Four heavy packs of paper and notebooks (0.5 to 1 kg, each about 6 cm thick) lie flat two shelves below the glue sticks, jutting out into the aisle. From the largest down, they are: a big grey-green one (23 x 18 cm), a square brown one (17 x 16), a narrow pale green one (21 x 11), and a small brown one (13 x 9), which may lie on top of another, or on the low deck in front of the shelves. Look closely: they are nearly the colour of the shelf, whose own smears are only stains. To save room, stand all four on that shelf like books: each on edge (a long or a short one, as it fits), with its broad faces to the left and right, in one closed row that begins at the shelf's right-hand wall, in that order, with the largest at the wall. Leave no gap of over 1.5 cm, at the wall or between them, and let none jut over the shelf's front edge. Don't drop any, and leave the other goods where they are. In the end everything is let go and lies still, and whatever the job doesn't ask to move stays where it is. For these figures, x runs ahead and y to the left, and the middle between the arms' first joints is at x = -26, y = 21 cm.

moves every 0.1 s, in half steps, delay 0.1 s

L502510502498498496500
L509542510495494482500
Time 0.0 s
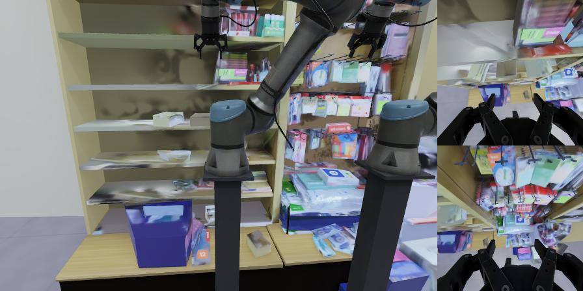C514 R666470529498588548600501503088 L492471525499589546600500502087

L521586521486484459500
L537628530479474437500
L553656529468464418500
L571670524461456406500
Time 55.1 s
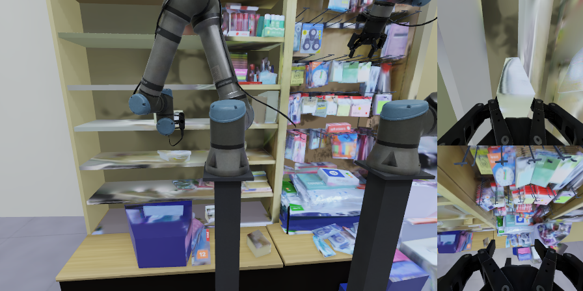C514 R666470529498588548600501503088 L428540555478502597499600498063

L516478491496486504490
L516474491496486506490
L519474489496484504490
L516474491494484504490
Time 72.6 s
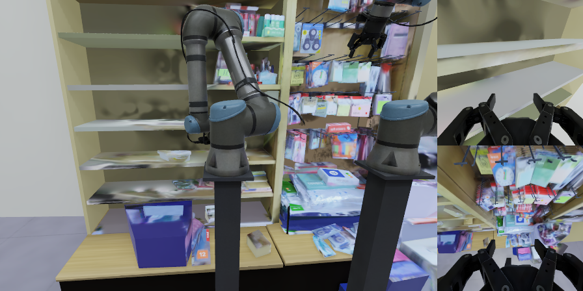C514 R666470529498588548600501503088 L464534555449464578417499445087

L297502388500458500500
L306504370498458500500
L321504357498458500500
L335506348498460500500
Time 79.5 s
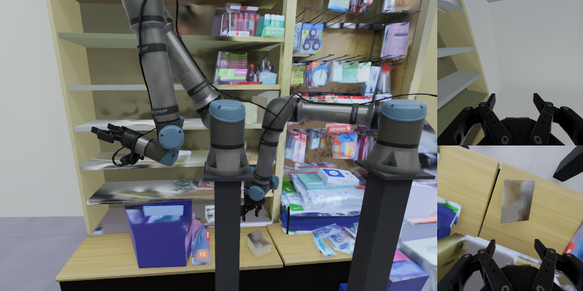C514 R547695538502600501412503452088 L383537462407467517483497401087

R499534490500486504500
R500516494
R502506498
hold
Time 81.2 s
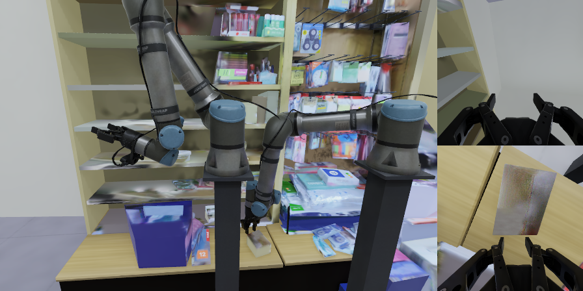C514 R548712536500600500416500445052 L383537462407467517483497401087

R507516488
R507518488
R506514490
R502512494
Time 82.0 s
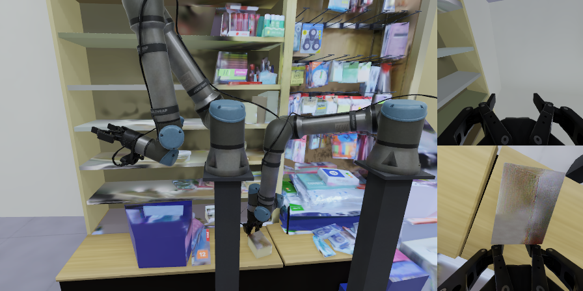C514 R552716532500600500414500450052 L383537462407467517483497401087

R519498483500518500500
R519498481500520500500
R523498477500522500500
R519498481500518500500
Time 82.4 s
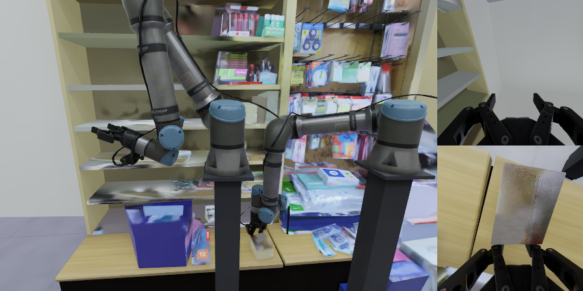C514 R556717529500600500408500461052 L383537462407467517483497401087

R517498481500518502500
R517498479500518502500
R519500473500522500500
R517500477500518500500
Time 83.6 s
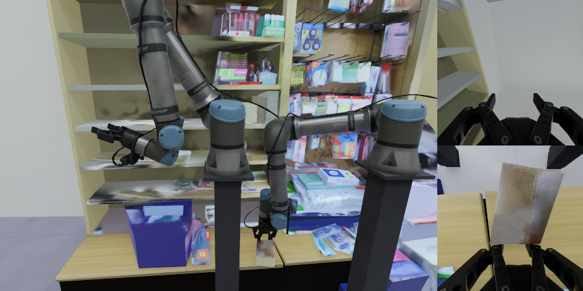C514 R565716516499600501400499496052 L383537462407467517483497401087

R513500473500518500500
R512500469500520500500
R514502467500520500500
R511502471500518498500
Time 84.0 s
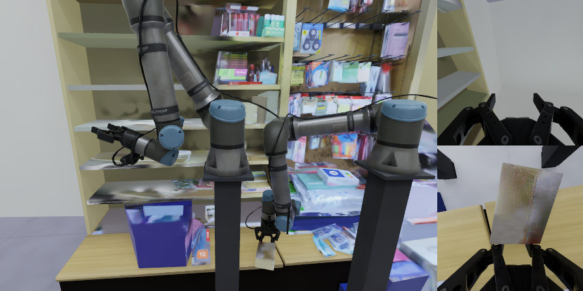C514 R567716511499600501400499508052 L383537462407467517483497401087

R509496488500510500500
R504490502
R502478508498500500536
R498470504498500500536
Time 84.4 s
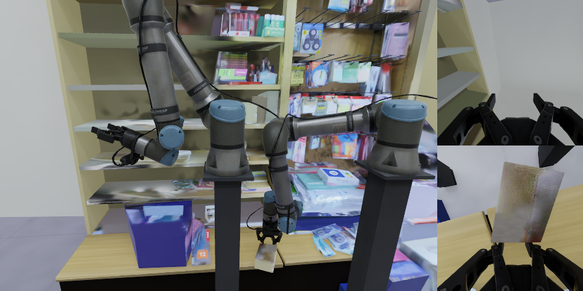C514 R569715509500600501401499514053 L383537462407467517483497401087

R498466500500500500535
R498466500500500500522
R498464500500500500508
R498464500
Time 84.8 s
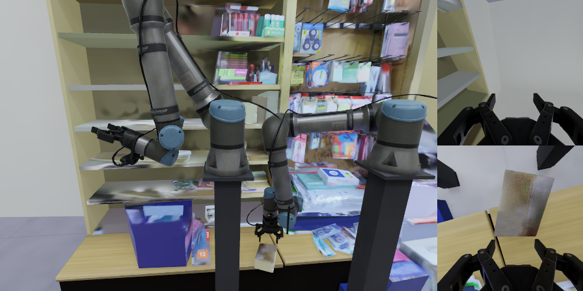C514 R569710509500600500401500514088 L383537462407467517483497401087

R500468500
R498480502
R498490502
hold
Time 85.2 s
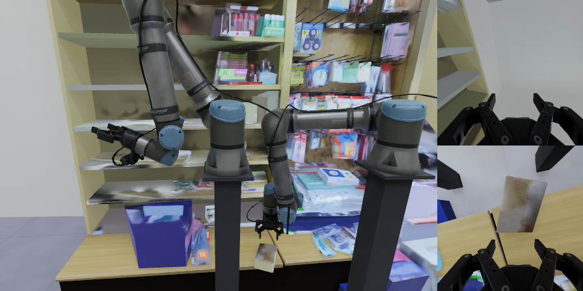C514 R569705509500600500401500514088 L383537462407467517483497401087

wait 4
R499498488510492501500
R497498478520482501500
R496498468526476501500
R498500470526476501500
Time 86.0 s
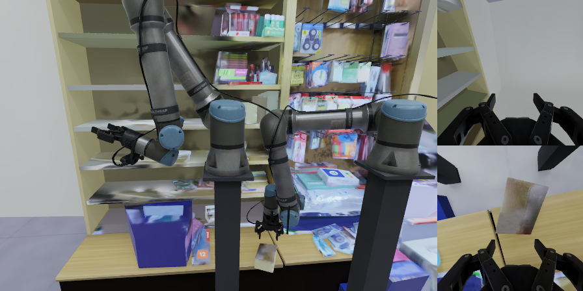C514 R568704507499600508400498507088 L383537462407467517483497401087

R499500474520480501500
R501500474522480501500
R499498472522478501500
R501498474520480501500
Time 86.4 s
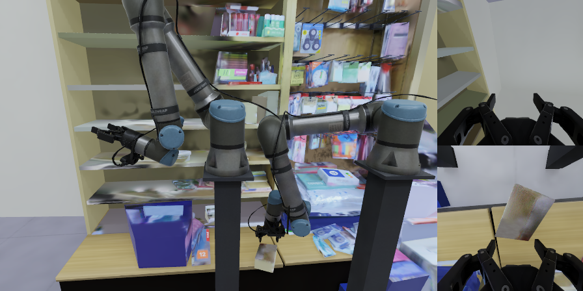C514 R567704502496598521400497493088 L383537462407467517483497401087

R499498476520480501500
R499498474522480501500
R499500474520480501500
R501500476520480501500
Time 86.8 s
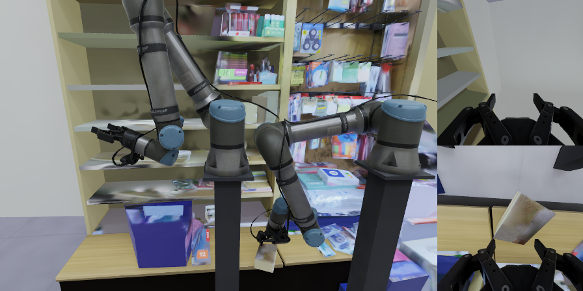C514 R566703498491594533402498480088 L383537462407467517483497401087

R499498474522478501500
R499498476520480501500
R499498476520482501500
R499498476520480499500
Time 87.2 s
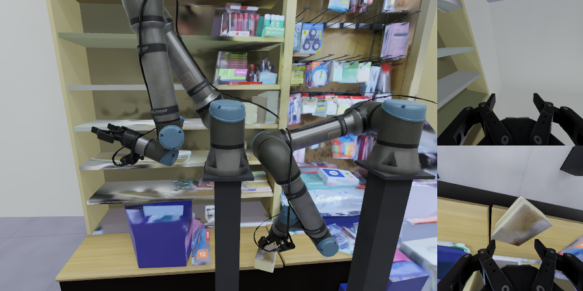C514 R566703493485589543405500468088 L383537462407467517483497401087

R499498476520482499500
R499498476520480497500
R499498474522480497500
R499498478518482497500
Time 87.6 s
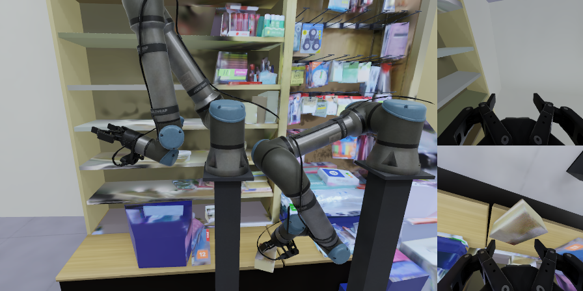C514 R565702489480583552410506457088 L383537462407467517483497401087

R499500480518484495500
R499500476520482491500
R497500478518484491500
R499502480521486487500
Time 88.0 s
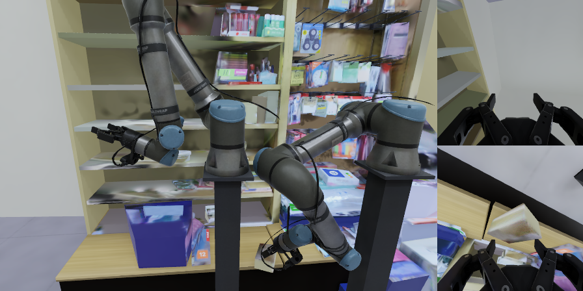C514 R565702484477577559416515448088 L383537462407467517483497401087

R499504482523486483500
R495506476527482479500
R497506482525486479500
R499510484525488479500
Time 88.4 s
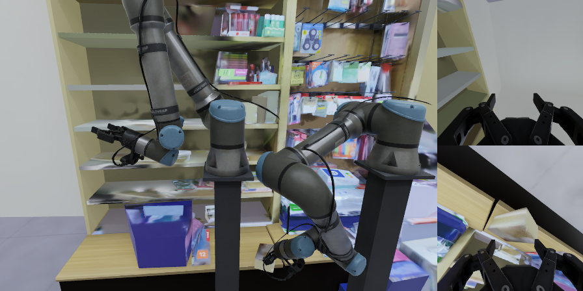C514 R565702481479570568424532444088 L383537462407467517483497401087

R499512486527488479500
R499514488527488479500
R501514490525488479500
R500510494517492485500
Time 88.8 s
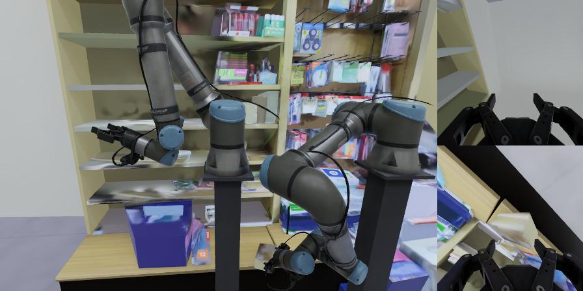C514 R564705479483561578434551445088 L383537462407467517483497401087

R500508494515494485500
R502508494517494485500
R500510492519494485500
R498510494517494487500
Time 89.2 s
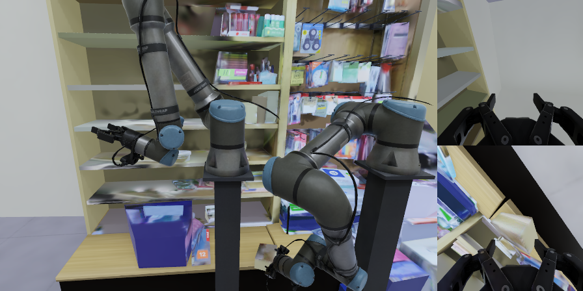C514 R565706477485554583442563449088 L383537462407467517483497401087

R500510496515494487500
R502508496513494487500
R502508496511496489500
R502506498508498492500
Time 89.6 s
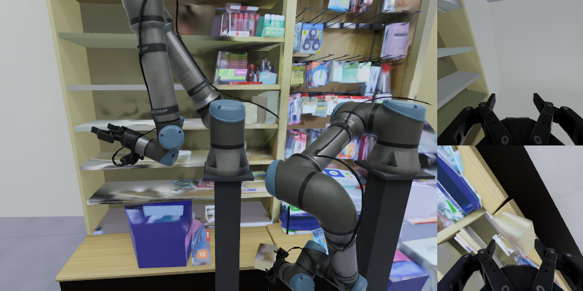C514 R565708476487547587449572453088 L383537462407467517483497401087

R500506498508496494500
R502504498508496494500
R502506498508496492500
R502506498508498492500
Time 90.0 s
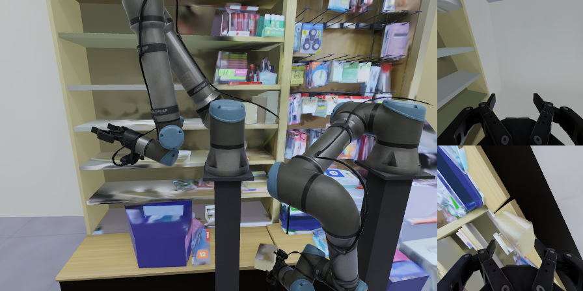C514 R565708476487543589453577456088 L383537462407467517483497401087

R502506498508496492500
R500504498508496494500
R500504500506496494500
R500506500506498494500
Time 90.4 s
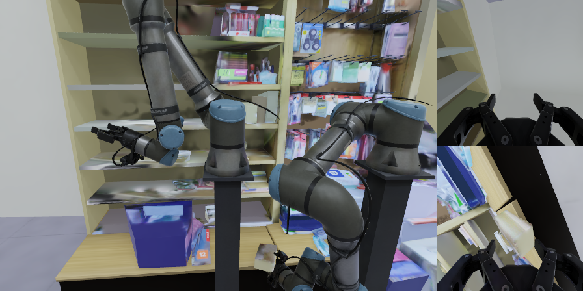C514 R565709475487540591458581459088 L383537462407467517483497401087

R502506498508498492500
R502506498508498492500
R502504498508496492500
R502504500508496492500
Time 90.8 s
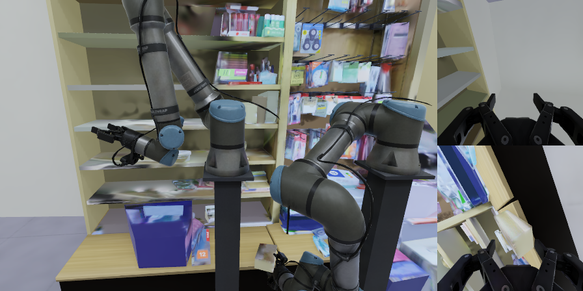C514 R565710475488536593462584462088 L383537462407467517483497401087

R502504498506496494500
hold
hold
hold
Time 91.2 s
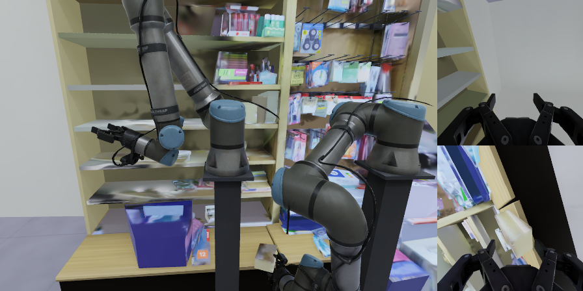C514 R565711475487533593465586464088 L383537462407467517483497401087

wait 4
R502504498510496493500
R504508498521490485500
R506512496529486477500
R506512496529486475500
R506512494529486475500
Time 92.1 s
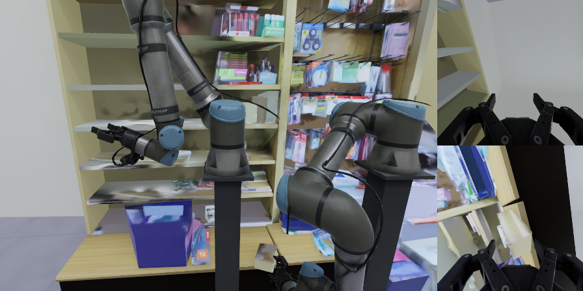C514 R566712474484523596476593474088 L383537462407467517483497401087

R506510496529486475500
R508510496531486478500
R508510496531486478500
R506508494525488483500
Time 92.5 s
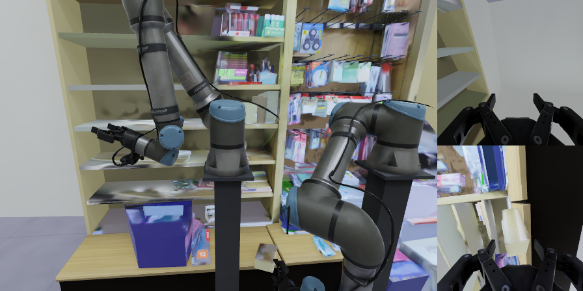C514 R567714474478507597492599491088 L383537462407467517483497401087

R504506496519492487500
R498502508508498494500
R495500522
R492498534
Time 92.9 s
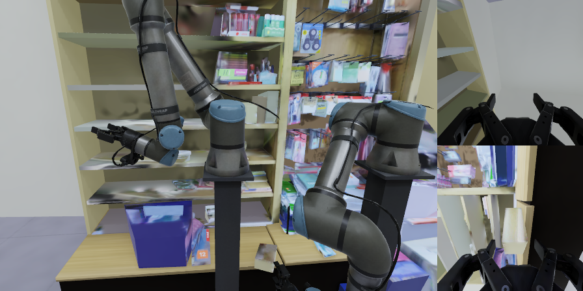C514 R568715474474499597500600501088 L383537462407467517483497401087

R490498532
R490498532
R490498532
R490498532
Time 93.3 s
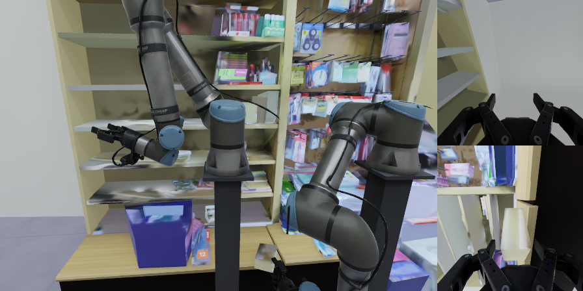C514 R566715480474499597500600501088 L383537462407467517483497401087

R493498524
R495498512500500502460
R498498502500500500460
R498500498500500500460
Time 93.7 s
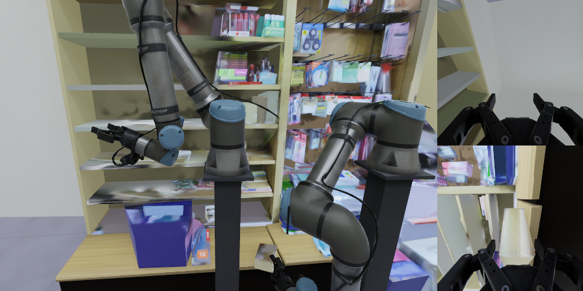C514 R565715484474499597499600501079 L383537462407467517483497401087

R500500498500500500460
R500500500500500500460
R500500500500500500460
R500500502500500500460
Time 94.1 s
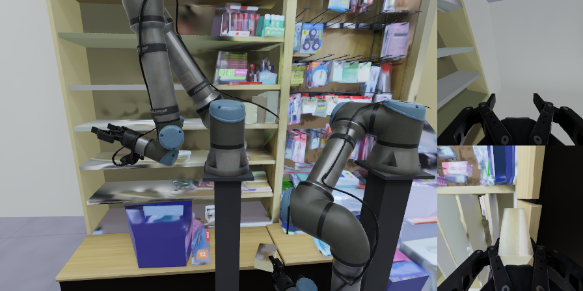C514 R565715483474499597499600501064 L383537462407467517483497401087

hold
hold
hold
hold
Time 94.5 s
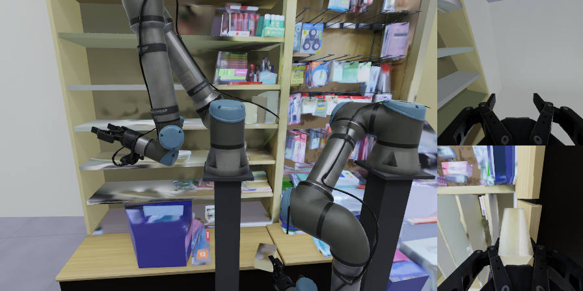C514 R565715484474499597499600501064 L383537462407467517483497401087

R500492500
R500484500
R496476506494500496490
R489478513488500491490
R487476519485498487490
R487478519485498487490
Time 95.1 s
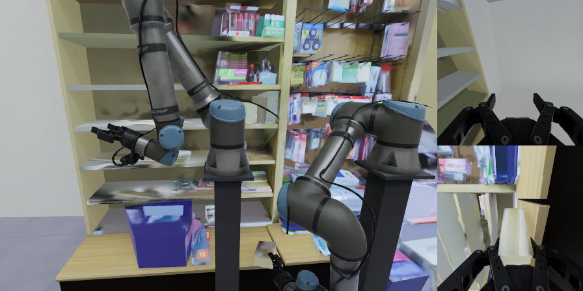C514 R564711485474504596503600497064 L383537462407467517483497401087

R491484512490498492490
R489486513490500492490
R487488515490498492490
R487480523487498487490
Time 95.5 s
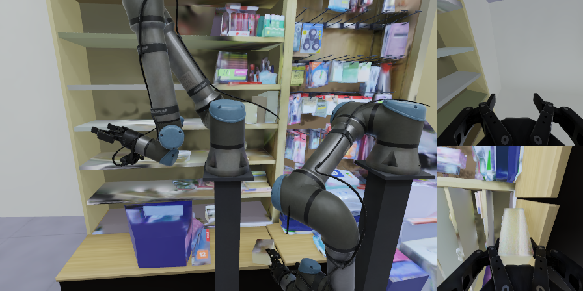C514 R563709488474512596509599490064 L383537462407467517483497401087

R487482523487498489490
R489484519488498491490
R487486519490498494490
R487484521492496494490
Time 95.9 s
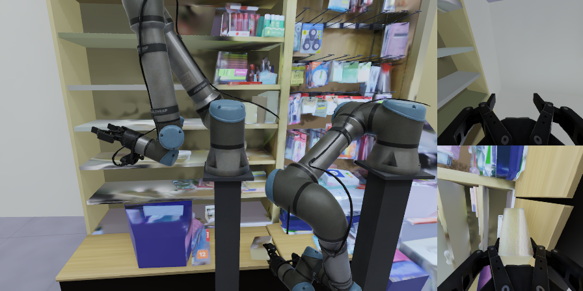C514 R561706492474522594515597482064 L383537462407467517483497401087

R489482525490496492490
R489482525490494492490
R489484525490496492490
R493490520494496494490
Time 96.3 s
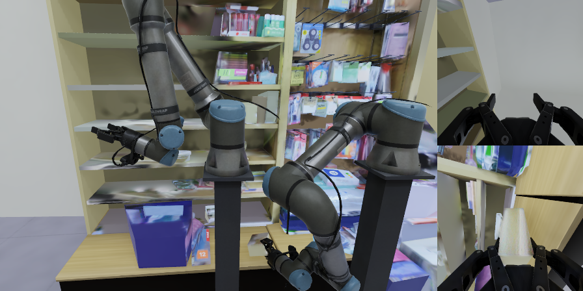C514 R558703496472529592521595476064 L383537462407467517483497401087

R495494512
R498496506
R498496506498500500490
R498496506
